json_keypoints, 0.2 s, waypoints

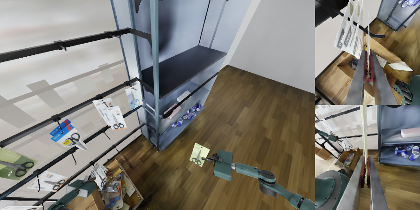R 516 -288 667, 41 78 -46, 82 -54 -20, 2. L 446 479 424, 59 -16 -79, -16 -98 8, 2. Base. Camera 304 0 1383, 68 0 -73, 0 -100 0
{"right": {"points": [466.6, -382.1, 722.2, 507.1, -282.0, 668.8, 524.9, -293.9, 664.4]}, "left": {"points": [374.7, 498.5, 518.3, 444.2, 468.3, 424.7, 447.7, 489.7, 422.9]}, "base": [0.0, 0.0, 0.000]}

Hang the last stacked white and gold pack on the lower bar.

{"right": {"points": [466.4, -381.3, 722.3, 507.6, -281.5, 668.8, 523.8, -292.4, 664.7]}, "left": {"points": [370.5, 510.0, 508.5, 444.6, 475.5, 420.1, 449.7, 494.8, 419.1]}}
